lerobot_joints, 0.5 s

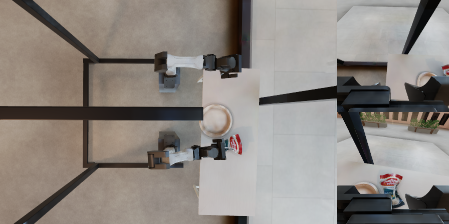R joints 5 65 25 13 0 -5, 330 -229 161, 88 6 -46, 11 -99 8, 74. L joints -1 73 71 -41 -1 -1, 340 246 293, 73 0 -68, 0 -100 1, 74. Camera -48 -11 1998, 2 0 -100, 100 0 2
{"right_j1.pos": 4.6, "right_j2.pos": 65.4, "right_j3.pos": 24.6, "right_j4.pos": 13.3, "right_j5.pos": 0.5, "right_j6.pos": -4.6, "right_grip.pos": 100, "left_j1.pos": -0.6, "left_j2.pos": 73.4, "left_j3.pos": 71.2, "left_j4.pos": -40.7, "left_j5.pos": -0.5, "left_j6.pos": -1.1, "left_grip.pos": 100}

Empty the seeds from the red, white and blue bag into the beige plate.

{"right_j1.pos": 6.7, "right_j2.pos": 79.1, "right_j3.pos": 13.9, "right_j4.pos": 34.9, "right_j5.pos": 2.3, "right_j6.pos": -6.8, "right_grip.pos": 100, "left_j1.pos": -0.6, "left_j2.pos": 73.4, "left_j3.pos": 71.2, "left_j4.pos": -40.7, "left_j5.pos": -0.5, "left_j6.pos": -1.1, "left_grip.pos": 100}
